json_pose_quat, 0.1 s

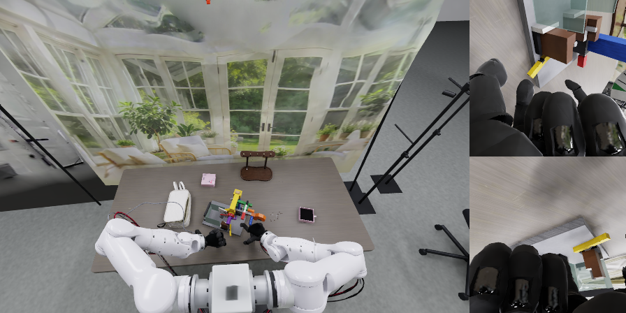R 336 -91 44, -7 57 -82, -99 -12 0, 78, tips -50 -103 209, -37 -202 206, -10 -118 108, 4 -116 106, 15 -113 97. L 314 77 71, 36 1 -93, 15 -99 5, 24, tips -14 141 197, -3 160 184, -8 128 111, 4 125 96, 20 119 86. Camera -103 -8 1268, 65 -3 -76, -5 -100 -1
{"right": {"position": [0.336, -0.091, 0.044], "rotation": [0.200, -0.714, 0.633, 0.223], "gripper": 0.078, "thumb": [-0.050, -0.103, 0.209], "index": [-0.037, -0.202, 0.206], "middle": [-0.010, -0.118, 0.108], "ring": [0.004, -0.116, 0.106], "little": [0.015, -0.113, 0.097]}, "left": {"position": [0.314, 0.077, 0.071], "rotation": [0.010, 0.980, 0.077, 0.185], "gripper": 0.024, "thumb": [-0.014, 0.141, 0.197], "index": [-0.003, 0.160, 0.184], "middle": [-0.008, 0.128, 0.111], "ring": [0.004, 0.125, 0.096], "little": [0.020, 0.119, 0.086]}}

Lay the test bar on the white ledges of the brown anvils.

{"right": {"gripper": 0.080, "thumb": [-0.049, -0.103, 0.209], "index": [-0.036, -0.201, 0.206], "ring": [0.004, -0.116, 0.107], "little": [0.015, -0.113, 0.096]}, "left": {"position": [0.323, 0.055, 0.069], "rotation": [0.008, 0.976, 0.051, 0.210], "gripper": 0.023}}
